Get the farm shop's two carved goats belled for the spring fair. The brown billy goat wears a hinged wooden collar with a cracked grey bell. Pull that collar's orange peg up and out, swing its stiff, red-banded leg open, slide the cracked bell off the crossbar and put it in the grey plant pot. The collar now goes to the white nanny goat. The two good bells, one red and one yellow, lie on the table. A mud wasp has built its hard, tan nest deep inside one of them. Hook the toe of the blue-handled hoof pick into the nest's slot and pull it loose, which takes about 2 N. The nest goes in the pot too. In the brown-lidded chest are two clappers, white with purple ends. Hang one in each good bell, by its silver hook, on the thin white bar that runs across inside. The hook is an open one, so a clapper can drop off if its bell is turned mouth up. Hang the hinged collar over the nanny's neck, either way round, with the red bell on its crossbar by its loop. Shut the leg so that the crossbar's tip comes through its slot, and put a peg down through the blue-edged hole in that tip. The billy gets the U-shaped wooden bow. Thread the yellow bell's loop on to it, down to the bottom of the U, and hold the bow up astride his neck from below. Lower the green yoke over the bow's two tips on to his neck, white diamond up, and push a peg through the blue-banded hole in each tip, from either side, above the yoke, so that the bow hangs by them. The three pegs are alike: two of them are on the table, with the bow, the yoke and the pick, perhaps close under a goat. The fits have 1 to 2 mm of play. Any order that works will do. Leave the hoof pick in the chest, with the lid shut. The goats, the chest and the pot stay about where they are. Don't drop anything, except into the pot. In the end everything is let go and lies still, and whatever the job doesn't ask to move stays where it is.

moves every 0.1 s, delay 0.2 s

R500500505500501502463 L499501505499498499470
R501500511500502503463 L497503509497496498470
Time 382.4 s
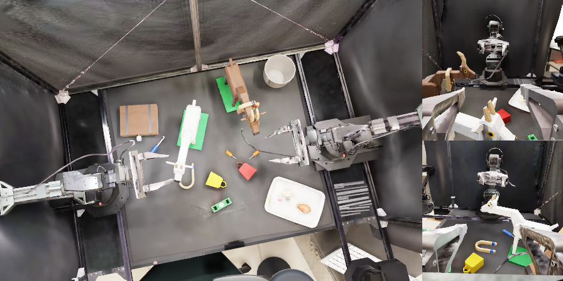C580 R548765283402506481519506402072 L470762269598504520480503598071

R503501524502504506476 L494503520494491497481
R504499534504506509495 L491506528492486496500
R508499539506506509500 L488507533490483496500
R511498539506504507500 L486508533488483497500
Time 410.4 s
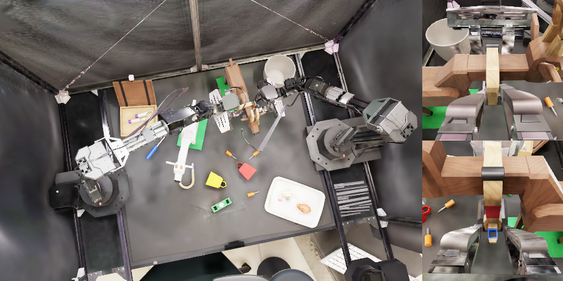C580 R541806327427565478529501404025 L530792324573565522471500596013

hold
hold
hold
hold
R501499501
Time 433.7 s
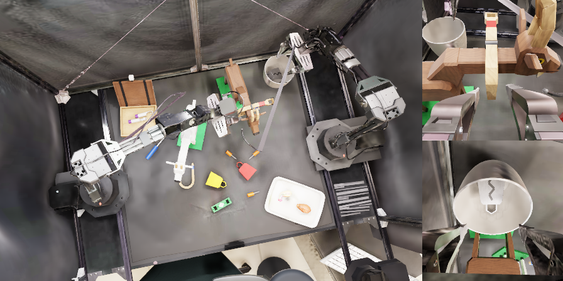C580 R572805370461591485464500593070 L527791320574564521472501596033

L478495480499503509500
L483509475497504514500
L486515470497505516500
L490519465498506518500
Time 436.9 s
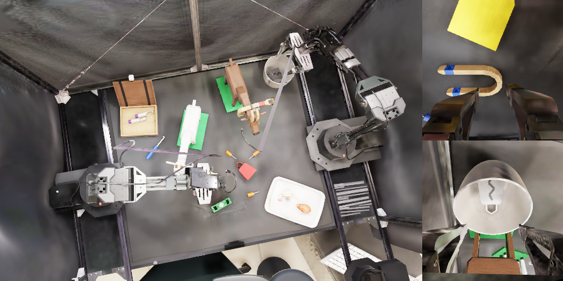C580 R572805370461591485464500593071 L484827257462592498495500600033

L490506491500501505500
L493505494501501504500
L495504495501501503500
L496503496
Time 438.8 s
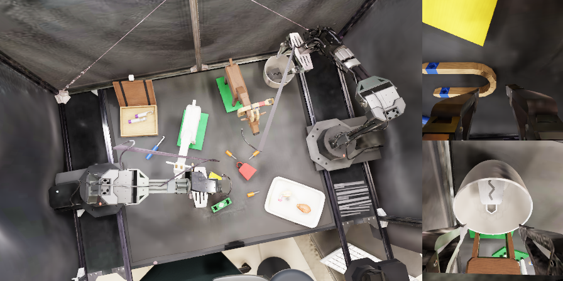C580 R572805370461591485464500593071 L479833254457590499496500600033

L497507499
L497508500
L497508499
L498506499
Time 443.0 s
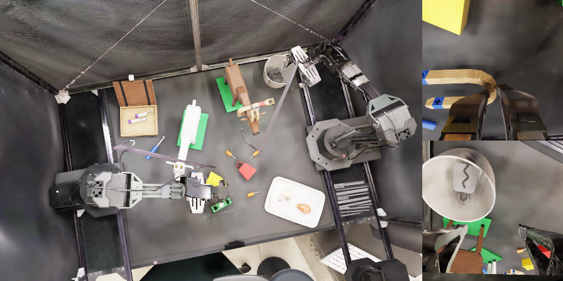C580 R576801353466593485445493583071 L479831248463593500499500600009

R509502464502487498500 L508490474498504486491
R509503463502486497500 L508490476498504485491
R509504461503485497500 L506491478497504484491
R507504466502487497500 L506492482497503486491
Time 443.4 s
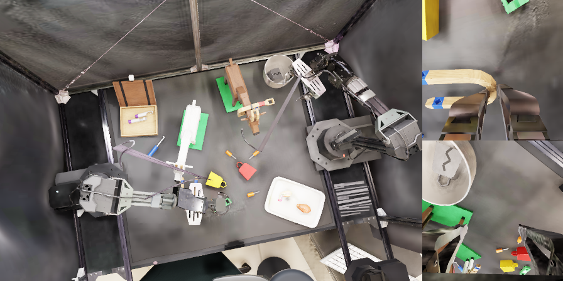C580 R579799340470594485432490572071 L481828238479598500504501600009

R507505465502485497500 L506492483496503485491
R507504462502483496500 L505492484495503484491
R505505470501487497500 L504493488496502487491
R502505469502486497500 L503493488496503486491
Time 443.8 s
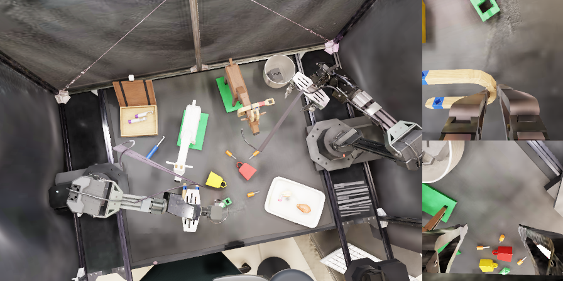C580 R580798328474596486420487559071 L482827232495600497508504600009

R501506466503484496500 L502494489495504483491
R497505459503480496500 L501493487494505480491
R494506459503479496500 L501492487494505480491
R490505460504479496500 L500493487494505480491
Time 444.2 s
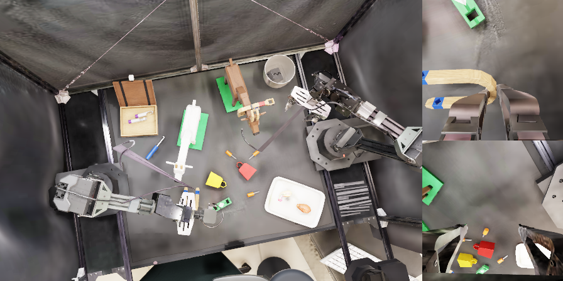C580 R580797318478596486412486545071 L482826229510599492511506599009

R488505460504479495500 L500493487494504480491
R492505474503485496500 L500495492496503486491
R489504476503486497500 L500495492496503486491
R484503474504485497500 L499496490496503484491
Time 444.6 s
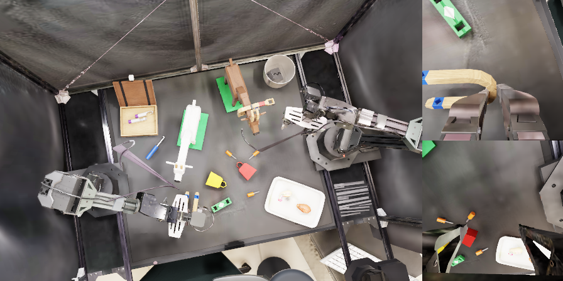C580 R577797304483598486403486521071 L481825225530594485518510598009

R486503477503487497500 L500496491497502487491
R485504476503486497500 L500496490498503486491
R481503474504485497500 L499496490497503484491
R484503477504487497500 L499496492498503487491
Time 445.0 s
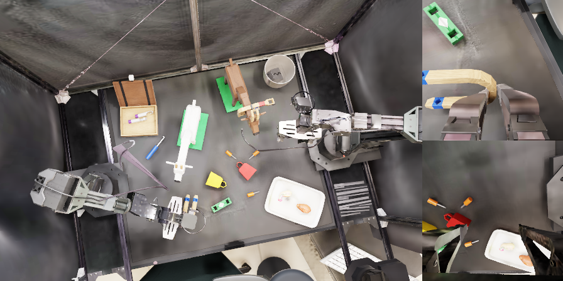C580 R572797295487598487401487504071 L480824222545587481522510597009

R483505475504486497500 L499497492498502486491
R479506474504485497500 L498498490498502483491
R484506478504487498500 L498497491498502486491
R482507477504486498500 L496498490498502486491
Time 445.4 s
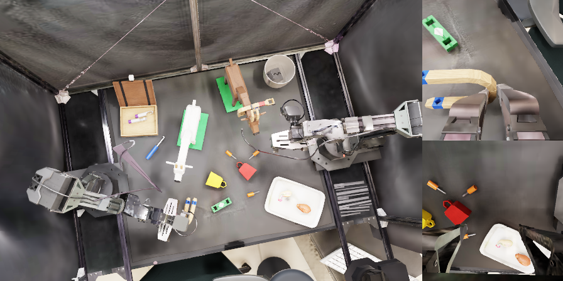C580 R567798287491599489401489488071 L479824219556579477526509596009

R479508475504484497500 L496499490498502483491
R474512472504481496500 L494499485498503480491
R472514473503480496500 L492500483498502480491
R470520478503480496500 L491502485499501481491
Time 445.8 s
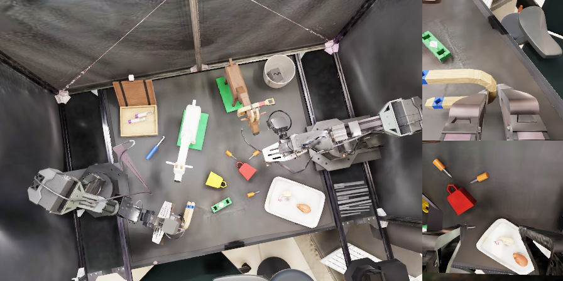C580 R560800276495600492406493468071 L477823214572564473531506595009

R468525482502479496500 L490502486499501482491
R469530488500480495500 L492503491500501486491
R470534493499481494500 L495502496500500490491
R477528497499487495500 L497502499501499494491
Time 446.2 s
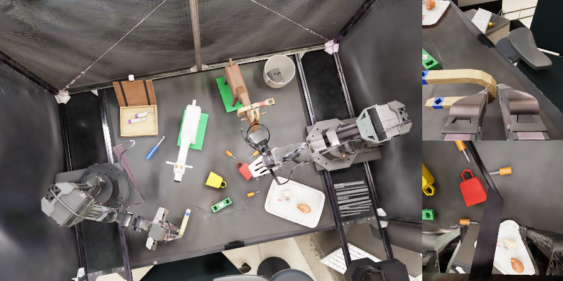C580 R550807270502600493417498444071 L474823208583547470534501594009

R481527502498490496500 L499501501501499497491
R484524504498492497500 L499502502
R486523504498493497500 L500501503
R488520504498494497500 L500502504
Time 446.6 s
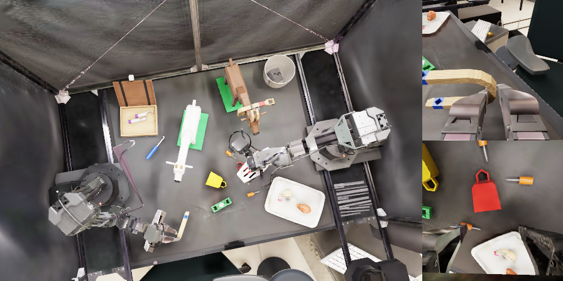C580 R544815269508599491427500432071 L473823207585543470533500594009

R490517503498495498500 L499502503
R492513503499497499500 L500502503
R494511503500497499500 L500501502
R495510502499497499500
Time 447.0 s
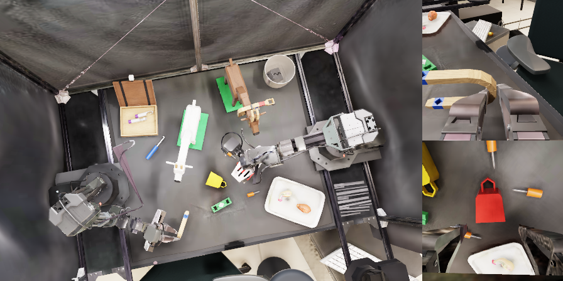C580 R541820270511599490431500428071 L473824207585543470533499594009

R495510503499497499500
R494510503
R494510503499498499500
R496509503
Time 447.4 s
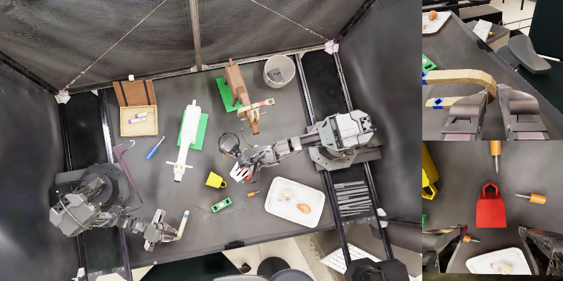C580 R539823271512599489434500425071 L473824208585543471533499594009

R497506503
R498504502
R498503501
R498503501
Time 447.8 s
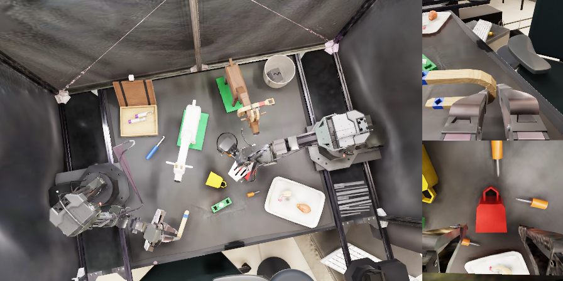C580 R539825271513599489435500424071 L473824208585543471533499594009

R498502501
hold
hold
hold
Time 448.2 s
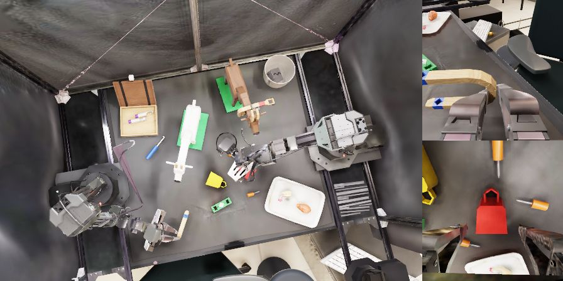C580 R538825271513598489435500424071 L473824208585543471533499594009

hold
L500503500
L500506501501501500491
L500510501
L501511501501501500491
L501511502
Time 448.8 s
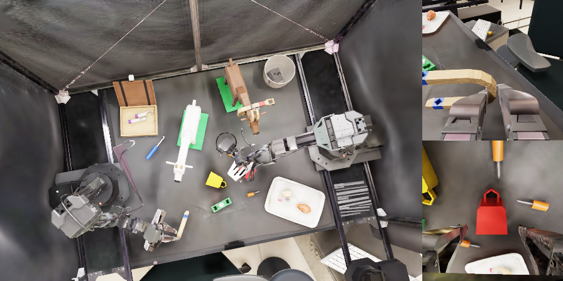C580 R538825272513598489435500424071 L473826207585544470535497594009

L501508502
L502507502500500499491
L502507501
L502506501
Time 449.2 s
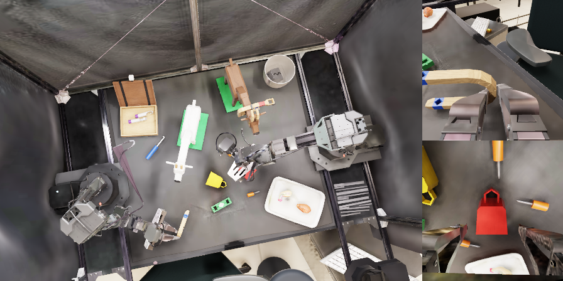C580 R538825272513598489435500424071 L473829208584544469536496593009

L502504500
L503502500
L503501499
L503499499
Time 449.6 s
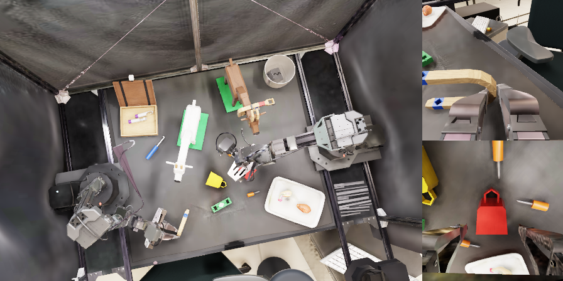C580 R538825272513598489435500424071 L472832208584544469537494593009

L503499499
L503499499
L503500499499499500520
L503500499499499500520
L502499500499499500516
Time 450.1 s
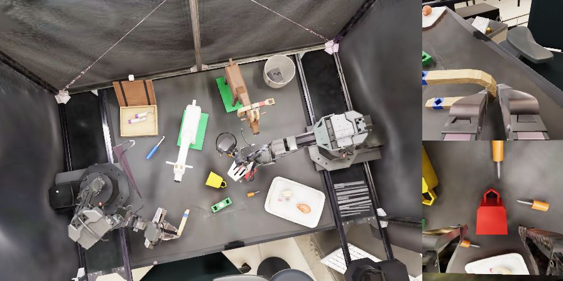C580 R538825272513598489435500424071 L473832208585544469536495593011

hold
hold
hold
hold
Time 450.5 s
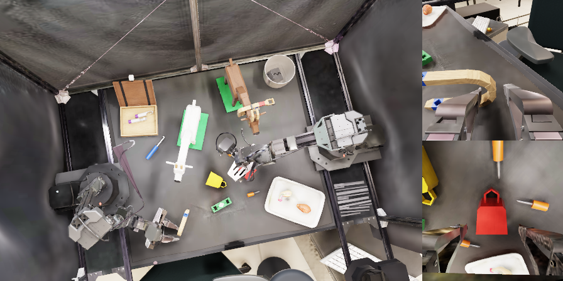C580 R538825272513598489435500424071 L473832208585544470536496593027

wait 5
R501504500
R502508499
R503514498
R505519498
R506519497
R506514498
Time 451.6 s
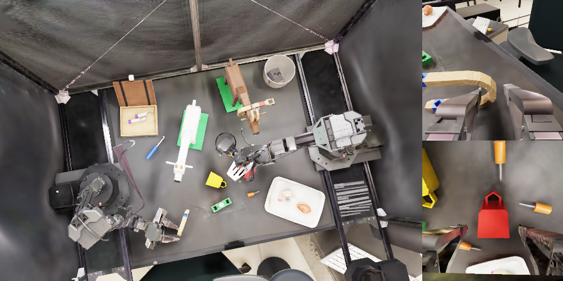C580 R537827271512599488434499424071 L473832208585543470536496593027

R506512497
R506511497
R507512496
R507512496
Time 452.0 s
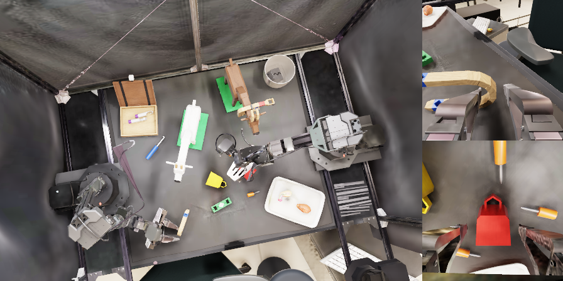C580 R537832271512599488434499425071 L473832208585543470536496593027

R507510496
R507509496
R507508496
R507507497
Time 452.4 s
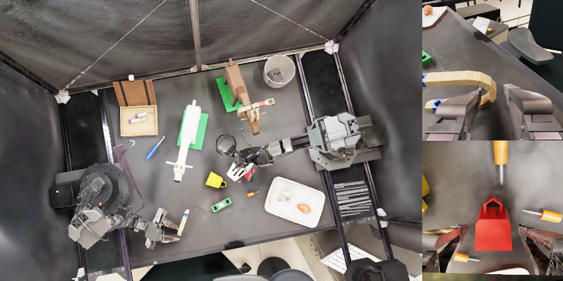C580 R538834271511599488434499425071 L473832208585543470536496593027

R507506497
R506504497
R506504497
R506503497500499499495
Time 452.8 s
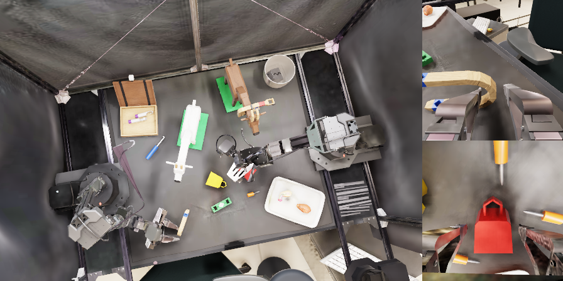C580 R538835271512599488434499425071 L473832208585543470536496593027

R506503497500499499495
R504502498500499499492
R503501499500499499492
R502501500501499499492
R501500500501500500492
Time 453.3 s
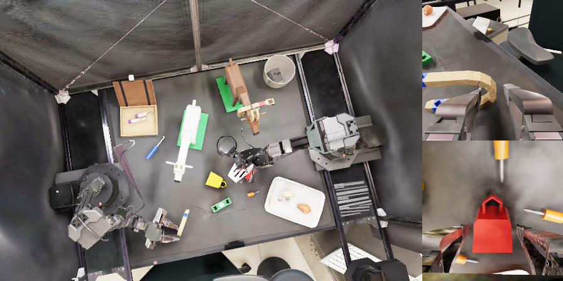C580 R539836270512599488435499424062 L473832208585543470536496593027

R501501500500500500492
R500500500500501500492
R500500501500500500492
R499500501500500500492
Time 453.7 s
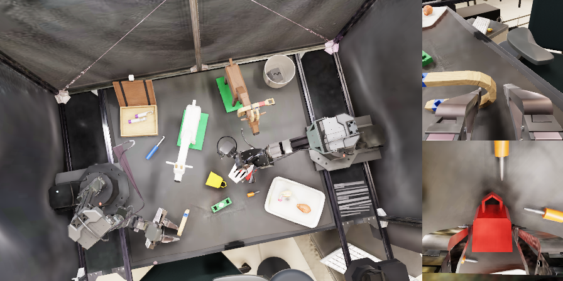C580 R540836270513599489435500424050 L473832208585543470536496593027

R499499500500500500495
R499499500500501500495
R499500501500500500506
hold
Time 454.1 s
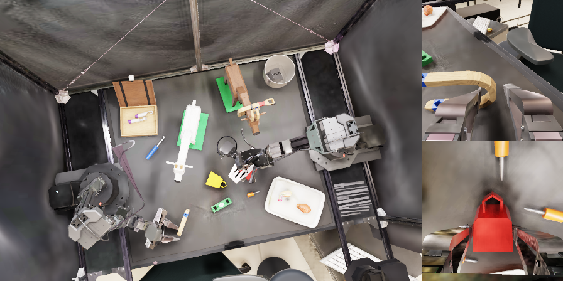C580 R540836270513599489435500424050 L473832208585543470536496593027

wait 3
R500494499500500500490 L497499501
R500490500 L493497503
R498476499 L485493505
R494463498498501503490 L478491506
R491454495494501505490 L479493505
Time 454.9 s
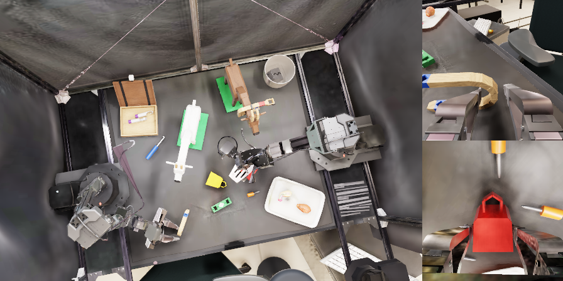C580 R541835270516598489435502424050 L472830209586542471534496594027

R490451493491502506490 L483496505
R491462494493502506490 L488500505
R489462494491502507490 L492502503
R488458491489502507490 L494503501
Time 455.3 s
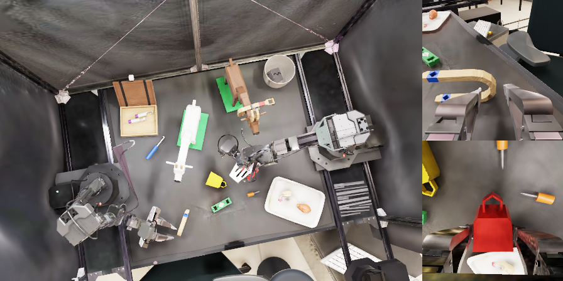C580 R540822269512598482434495425049 L468827210586542470534496594027

R488460492489502507490 L495503501
R488459492489502507490 L495503501
R489456492488502508490 L495503501
R489460493489502507490 L497502500
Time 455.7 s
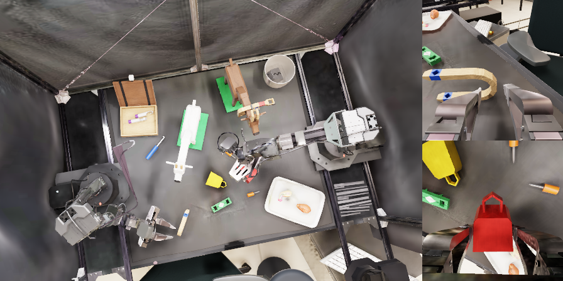C580 R537812266507595471433483428049 L467827211586542470534496594027

R489458494489502508490 L498502499
R488455493487502508490 L498502501
R489459494489502507490
R489458495489502507490
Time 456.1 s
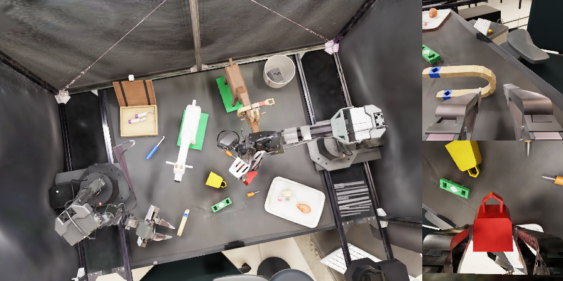C580 R535801264502592460432472432049 L466827211585543470535496594027

R489455493487502508490
R490459494489501508490
R490457494488502508490
R491456493488501508490
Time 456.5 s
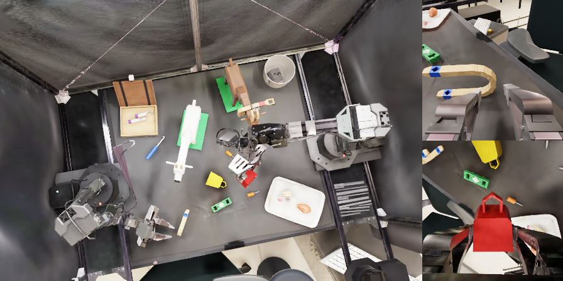C580 R532788262496585447433459439049 L466828211585543470535496594027

R491458495489502508490
R491461496490502508490
R492465496491501507490
R493469496492500507490
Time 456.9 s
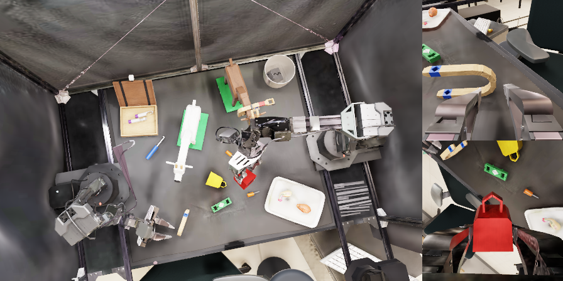C580 R530778260490578438433449446049 L466828211585543470535496594027

R495472496493500506490
R496475497495501505490
R496478498496501505490
R496480499496501505490
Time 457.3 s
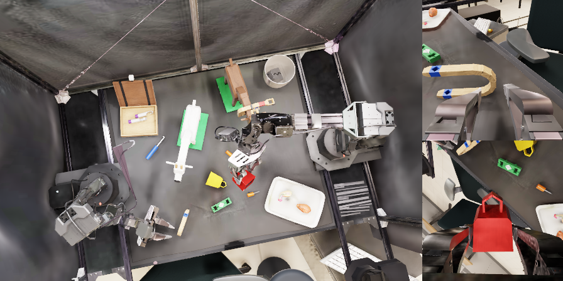C580 R528772259488573433435443450049 L466828211585543470535496594027

R496480499496501505490
R496480498496501505490
R497479498496500505490
R497481499496500505490
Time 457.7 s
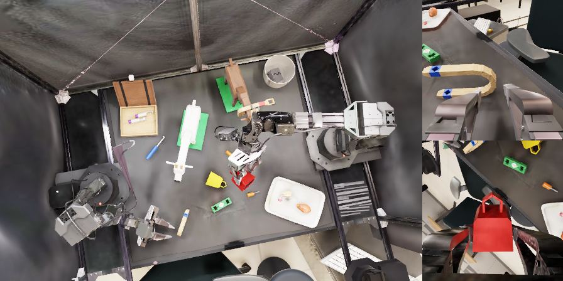C580 R527769259486571431435441453049 L466828211585543470535496594027

R498485499497500504490
R498487500498500504490
R498488500499500504490
R499489499499500504490
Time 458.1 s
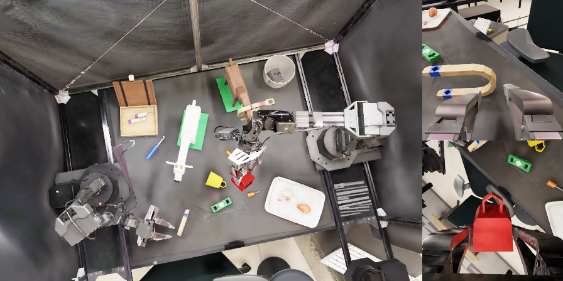C580 R527767258486569429435439454049 L466828211585543470535496594027

R498489499499500504490
R499491500499500503490
R499494500
R500497501
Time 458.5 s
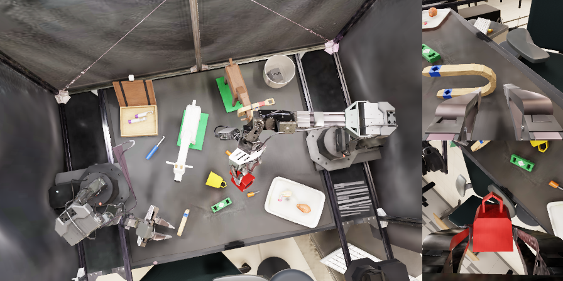C580 R527765258484568428437437454049 L466828211585543470535496594027

hold
hold
hold
hold
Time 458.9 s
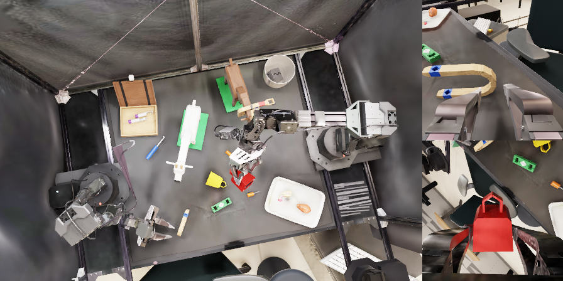C580 R527764258483568428438436455049 L466828211585543470535496594027

L499497500500499503508
L498495501501499505508
L497489504500498510505
L496485507500497514500
L498484517500496518500
L501484523499496520500
